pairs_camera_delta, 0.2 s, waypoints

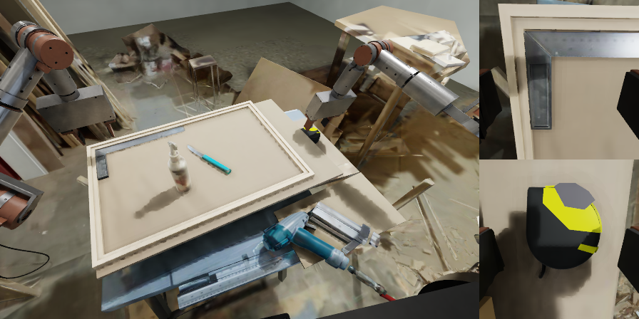R 285 -131 850, -18 53 83, 91 -22 35, 71. L -420 -71 672, -6 58 81, 90 -32 30, 71. Base. Head -11 49. Camera 632, 0 -66 -75

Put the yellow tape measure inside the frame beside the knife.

R: position x=-1 y=-1 z=+1 rotation rx=-0.6 ry=+2.5 rz=+0.9 grip=+1 | L: position x=+0 y=+0 z=+0 rotation rx=+0.1 ry=+0.0 rz=+0.0 grip=+1 | base forward=+0 left=+0 turn_left=+0.0
